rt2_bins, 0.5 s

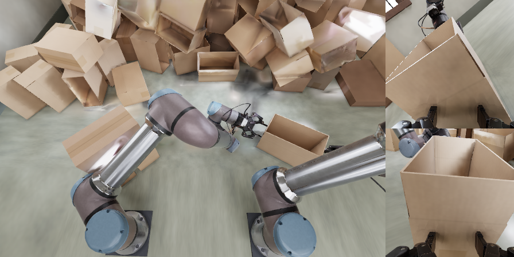R 347 -583 102, 46 67 -59, 85 -52 7, 58. L 489 -342 100, -22 -90 -37, -69 41 -59, 59. Camera -6 -6 960, 51 4 -86, 2 -100 -4

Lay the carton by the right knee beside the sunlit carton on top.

0 174 145 182 180 150 167 84 142 159 206 165 160 164 86
